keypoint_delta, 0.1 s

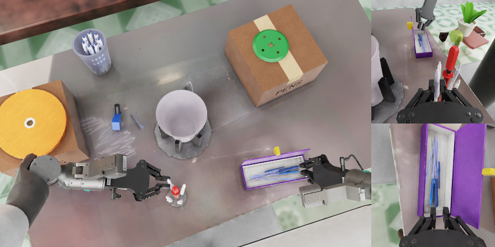R 296 1003 176, -48 81 35, -21 -49 85, 12. L -44 922 130, 95 30 -3, -2 -5 -100, 10. Camera 1045, 0 96 28, 100 0 0

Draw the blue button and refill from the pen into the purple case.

R502485499501502497499497504 L500509501499500509499499490
